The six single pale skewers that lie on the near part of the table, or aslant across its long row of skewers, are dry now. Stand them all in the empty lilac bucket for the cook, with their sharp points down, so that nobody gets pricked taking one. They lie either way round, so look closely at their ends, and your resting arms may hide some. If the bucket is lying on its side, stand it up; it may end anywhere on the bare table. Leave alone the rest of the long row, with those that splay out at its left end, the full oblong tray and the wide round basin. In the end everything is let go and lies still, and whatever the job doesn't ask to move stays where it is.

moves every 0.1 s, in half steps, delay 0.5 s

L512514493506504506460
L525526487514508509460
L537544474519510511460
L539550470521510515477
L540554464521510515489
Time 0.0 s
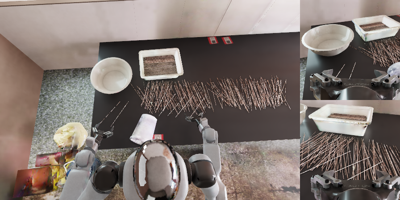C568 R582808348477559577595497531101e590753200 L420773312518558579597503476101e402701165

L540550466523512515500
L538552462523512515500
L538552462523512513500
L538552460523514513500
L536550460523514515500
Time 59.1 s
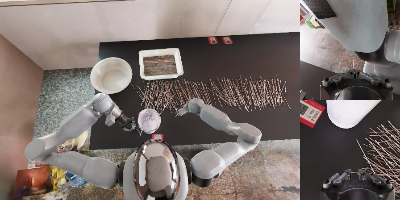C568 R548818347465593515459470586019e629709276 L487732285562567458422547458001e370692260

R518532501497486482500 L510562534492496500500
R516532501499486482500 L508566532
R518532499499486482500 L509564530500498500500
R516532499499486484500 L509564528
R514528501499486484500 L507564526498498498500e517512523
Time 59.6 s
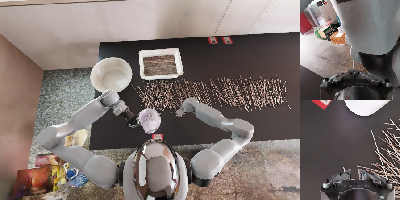C568 R553829346482598510441481578019e624712284 L494744292566551445426533441001e376698273

R514528499497488484500 L507564528e519512525
R508516502498494492500 L503540518
R508512502500496494500e492512502 L505532516498496500500
R510512502500494492500 L507536518
R504514496500494494500 L505540516
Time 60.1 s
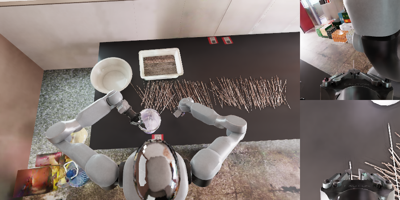C568 R557836347494600508431490571019e619715289 L496759298567550445427532440001e380703278

R504510498500496496500 L505524512
R504508498498498496500 L502520510
R502508498 L502520508
R502506498500498498500 L502518508
R504504500 L504514508e506496510
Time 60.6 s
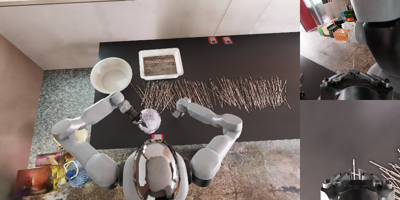C568 R559839347502600507426496567019e615717291 L497770302568549446428532438001e383706281

R502504498500498498500 L504514506e504494510
R502504498 L502512506
R500504498 L502512506
R502504500500498498500 L502512506
L502508502
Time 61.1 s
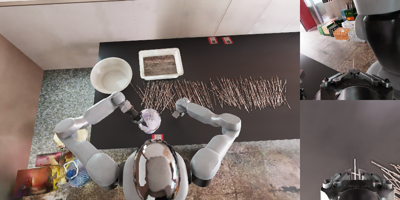C568 R560841347504600507425498566019e614718292 L497775304568549446428532438001e386709283

hold
hold
hold
hold
hold
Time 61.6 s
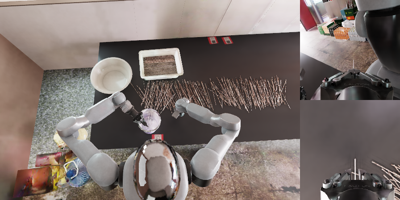C568 R560841347505600507424499565019e614718292 L498778305568549446428532438001e387709285

hold
R498506498 L500500502500498500520
R496510498498498498500 L500500502500498500520
R496510498 L498500500500500500516
R498508500 L498500500500500500505
R500510500
R498510498
R498508500
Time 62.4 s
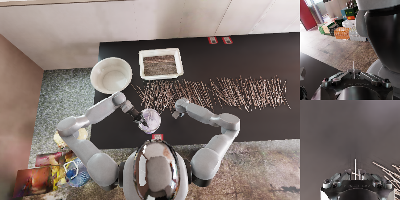C568 R560842346506600507423500564019e613718293 L498778305569549447429532438015e387709285

R500506500
R500506502
R500506502
R500506502
R498506500
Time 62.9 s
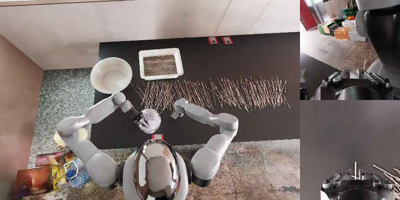C568 R559844346506600506423501564019e612720293 L498778305569549447429532438019e387709285

R498506500
R498506500
R500500500
hold
R500498500
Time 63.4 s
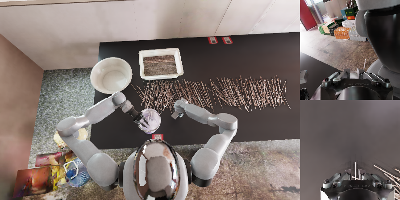C568 R559846346506600506423501564019e611720294 L498778305569549447429532438019e387709285

hold
R500504500500500500490
R502508500500500500490
R502508500500500500484
R504508496500500500489
R506506496
R504504496
R504482496
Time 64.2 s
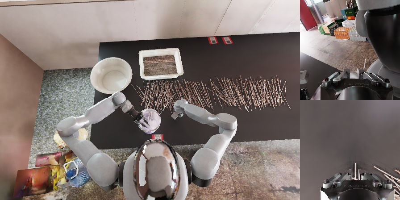C568 R558846347506600507423500564011e611721294 L498778305569549447429532438019e387709285

R504460496
R488438493496500504500 L498494502
R469432489494498508500 L494490504
R474450493496496506500 L494492504
R467438484496496508500 L485470513
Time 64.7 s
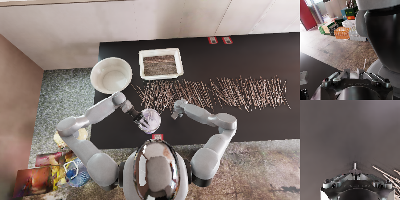C568 R559846346506600506423501563001e612720294 L498778305569549447429532438019e387709285

R457414470493494512500 L473446521
R447396472491492516500 L468434534
R447396472491492516500e522474489 L467438530
R469438487496496508500e514488491 L479466519
R488478499 L492490508
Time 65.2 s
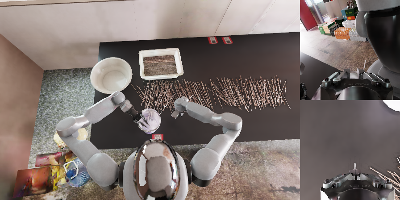C568 R555833341502600501422501562001e616715292 L496775306569549446428531438019e386707285

hold
hold
hold
hold
hold
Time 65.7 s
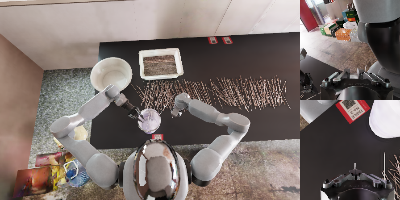C568 R546815336493600495419497559001e620709290 L490763312569549447429532438019e383702283

hold
R492480492500498504500 L492502498
R481462485498496506500 L482502499500498502500
R473448479496494508500 L470502499502494504500
R467442476496492510500 L464500498504494504500
R469440473496492510500 L464498500504496504500
R469438473496492510500e510468500 L464500500502496504500e483476479
R469438473496492510500e510464502 L464500500502496504500e483476479
R471440475498492508500 L464502498502494504500
R471442471498492508500 L468502498504496502500
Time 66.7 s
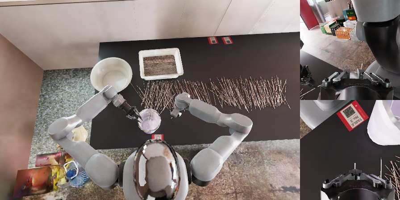C568 R542806331488599492418495556001e622707289 L485764311569551449430531436019e381701280

R471440471496494510500 L468500500504496502500
R471438473496494510500 L470500499502496504500
R471438475498492510500e506466502 L470502499502496504500
R469438473498492510500e506462504 L472502499502496504500
R473440473498492510500 L470502499502496504500
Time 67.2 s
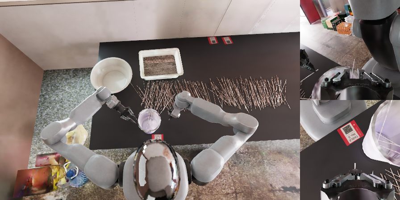C568 R534791323481597487415490551001e624700289 L476765311570554453432530434019e376697274

R473442471498492510500 L472502499504496502500
R473442473498492510500 L474502499
R471440473496492510500 L476502499502498502500e493484486
R471440473496492510500e500466506 L478502499502496504500e493482486
R471440473498492510500e500462506 L478502501
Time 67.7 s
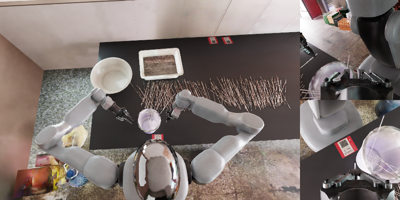C568 R527776316473595483413484547001e626694288 L468765311570557457433529431019e373695268

R473440471498492508500 L478502497502498502500
R471442469498494510500 L480502499502496502500
R471442473498494510500 L478502501
R471442471496492510500e498470504 L482502499502498502500
R471440471496492510500e496466506 L482502501
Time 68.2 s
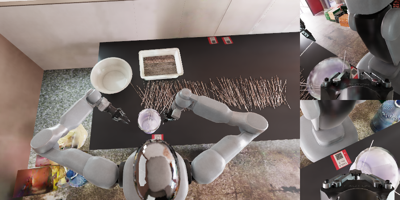C568 R520761309466591478412477542001e626689288 L462766310570559460435529430019e371692264

R471442471496492510500 L482500501502498502500
R471444471496492510500 L484500501502496502500
R471444469495492512500 L484502501
R468442467493492512500 L486500501502498502500
R468446467491494512500e492476508 L488500499
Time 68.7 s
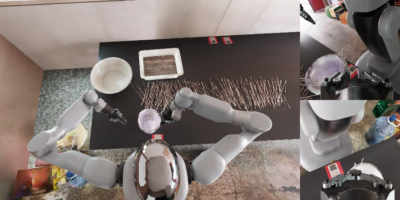C568 R512746301459587472412471538001e626684289 L457766310570561462436529429019e370691261

R466446468489494513500e490474510 L486500501
R468464467479494513500 L488502501502498502500
R466478468471494513500 L488502501
R471502475465498512500 L490500500e498486496
R475516483462498510500 L492500500e500486500
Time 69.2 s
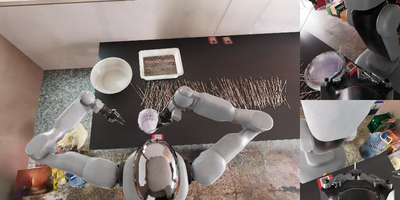C568 R505733293453581464413465535001e625681291 L454767310570562464437529428019e369690258

R478528495460500508500 L492500500500498502500
R478532507460502508500e475532525 L492500500
R481544521460504508500e473534525 L494500502
R481554531464506506500 L494500500
R488564535474506503500 L494500500
